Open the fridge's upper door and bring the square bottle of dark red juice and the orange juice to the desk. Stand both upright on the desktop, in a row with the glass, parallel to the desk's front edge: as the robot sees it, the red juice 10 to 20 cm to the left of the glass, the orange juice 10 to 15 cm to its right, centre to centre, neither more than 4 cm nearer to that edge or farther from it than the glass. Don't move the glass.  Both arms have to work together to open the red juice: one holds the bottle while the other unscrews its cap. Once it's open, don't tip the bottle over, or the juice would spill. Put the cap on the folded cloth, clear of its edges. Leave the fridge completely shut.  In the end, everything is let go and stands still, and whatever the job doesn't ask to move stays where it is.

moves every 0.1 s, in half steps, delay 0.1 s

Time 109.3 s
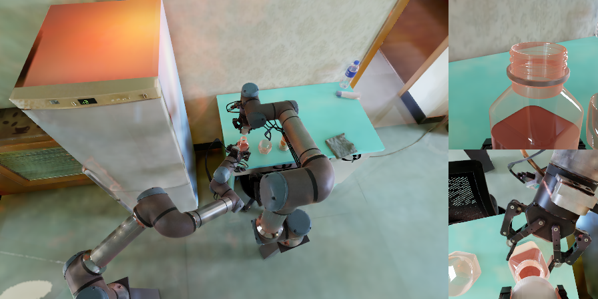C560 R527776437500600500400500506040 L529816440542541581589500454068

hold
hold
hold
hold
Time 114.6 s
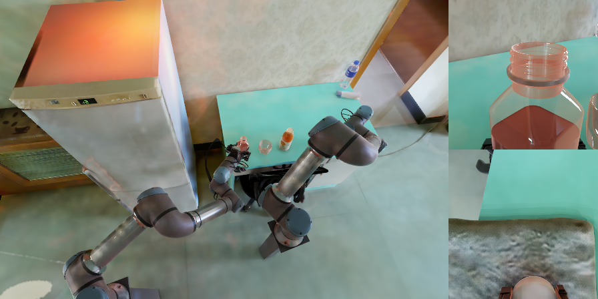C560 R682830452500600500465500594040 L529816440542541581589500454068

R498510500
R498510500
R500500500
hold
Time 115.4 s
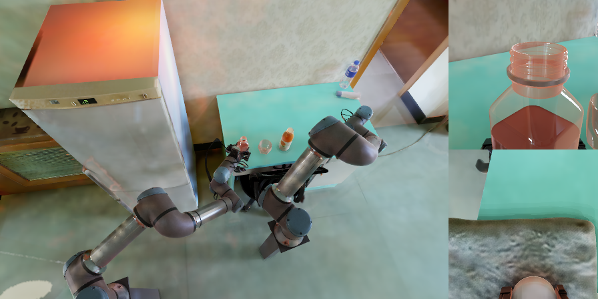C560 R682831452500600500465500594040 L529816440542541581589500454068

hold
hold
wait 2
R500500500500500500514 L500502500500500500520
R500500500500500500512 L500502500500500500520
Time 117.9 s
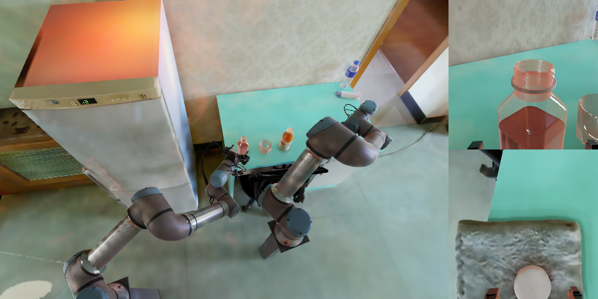C560 R682817452500600500465500593062 L524808430542541581589500454087

R498348500 L442386392
R498362500 L446390403
R498400500 L460420429
R500436500 L475446454
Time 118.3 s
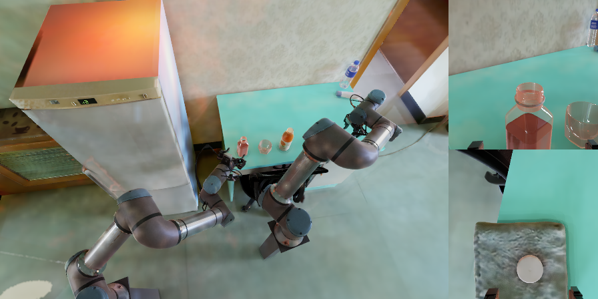C560 R682799452500600500464500593062 L517795417542541581589500454087

R500464500 L486468474
R500482500 L492482487
R500490500 L495490493
R500494500 L496494497
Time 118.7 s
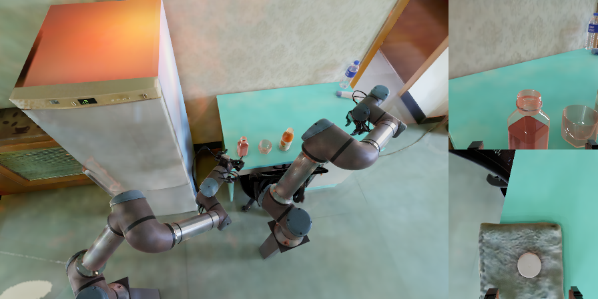C560 R682793452500600500464500593062 L515790413542541581589500454087

L498496500
hold
hold
hold
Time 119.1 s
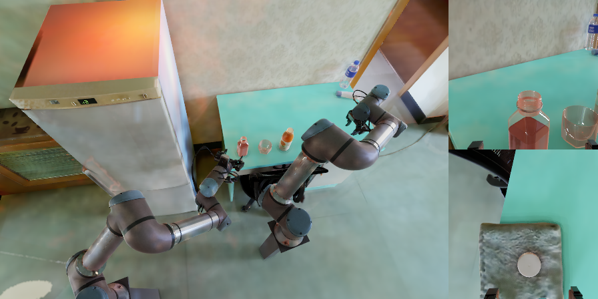C560 R682793452500600500464500593062 L515789413542541581589500454087

hold
hold
hold
hold
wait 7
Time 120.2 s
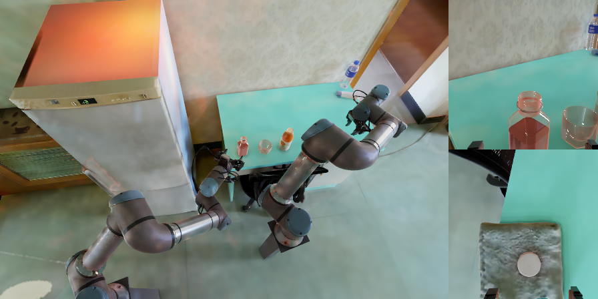C560 R682793452500600500465500593062 L515789413542541581589500454087

hold
hold
hold
hold
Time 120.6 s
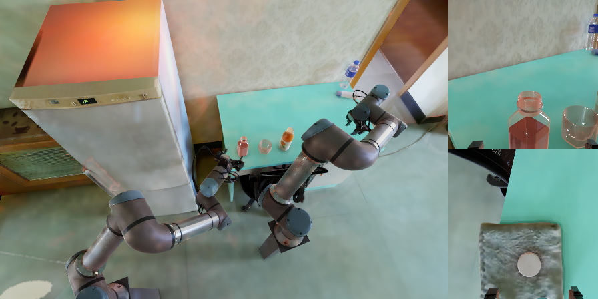C560 R682793452500600500465500593062 L515789413542541581589500454087

done
